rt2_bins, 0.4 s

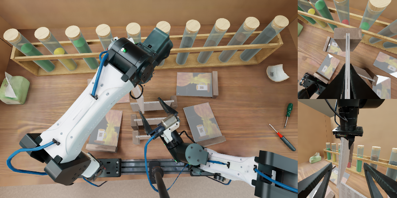R 201 18 265, 82 53 21, 54 -84 1, 73. L 317 88 289, 44 24 -87, 38 -92 -7, 6. Camera 62 27 786, 31 -1 -95, -2 -100 0

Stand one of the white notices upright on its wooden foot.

0 128 128 128 128 128 128 57 128 127 129 127 127 140 255
